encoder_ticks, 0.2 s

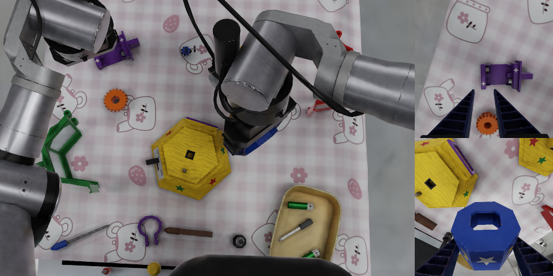R joints -99 -39 88 -85 -103 79 -64, 347 -70 118, -12 -1 -99, 64 -77 -7, 74. L joints -57 30 -16 -62 30 92 50, 528 257 65, 24 10 -97, 39 -92 1, 33. Camera 162 15 968, 21 1 -98, 3 -100 0
922,1604,3053,1077,873,2947,1325,74,1401,2386,1863,1338,2391,3094,2612,33

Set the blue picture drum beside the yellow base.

945,1657,3077,1183,870,2984,1297,34,1401,2386,1863,1338,2391,3094,2612,33
